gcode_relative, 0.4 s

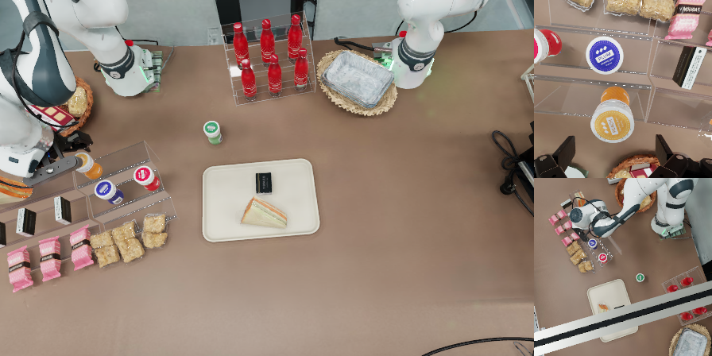R 434 -13 260, -23 -12 -97, 45 -89 0, 89. Camera 859 542 1054, -38 -3 -92, 4 100 -5

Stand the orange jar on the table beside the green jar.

G91 G1 X-0.2 Y1.6 Z-7.1
